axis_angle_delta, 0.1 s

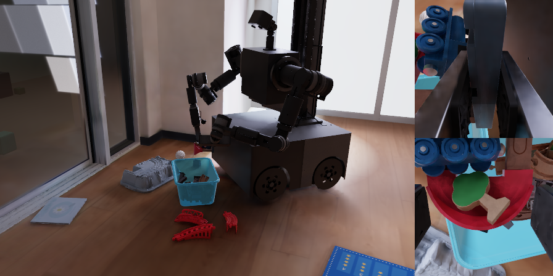R 363 -78 284, -9 20 -97, 31 94 16, 57. L 305 -7 255, -26 -84 -48, -95 31 -3, 11. Camera 944 1683 950, -32 -88 -34, -94 34 0

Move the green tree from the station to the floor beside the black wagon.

right position: 0.0 0.3 -1.0; rotation: 0.01 -0.24 0.97 0.4; gripper: 5.8
left position: 0.0 0.0 0.0; gripper: 0.0
